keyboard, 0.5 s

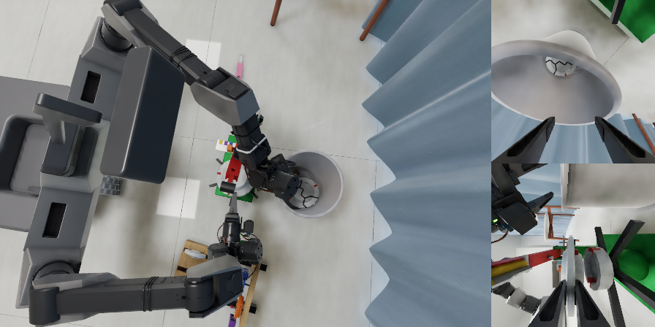R -36 846 31, 7 15 99, -2 99 -15, 10. L 161 805 103, 68 72 15, -31 9 95, 54. Camera 1080, 0 99 16, 100 0 0

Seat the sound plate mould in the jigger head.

R> f5 w1 x10 L> x1
